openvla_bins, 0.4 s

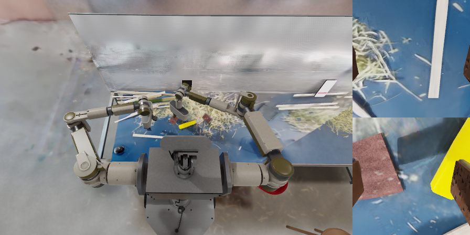R 18 14 1352, 0 48 88, 72 61 -33, 66. L -177 41 1253, 1 46 89, -9 88 -46, 83. Camera 1248, 0 -47 -88

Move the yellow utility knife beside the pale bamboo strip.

166 129 98 129 154 177 199 128 128 128 128 128 128 254
